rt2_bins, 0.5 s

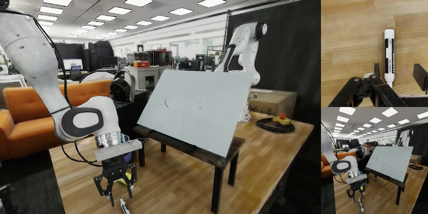R 430 -127 45, -17 -43 -89, -94 35 1, 56. Camera 196 -484 481, 75 60 -29, 62 -79 -2

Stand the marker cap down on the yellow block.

0 126 124 119 128 128 128 95
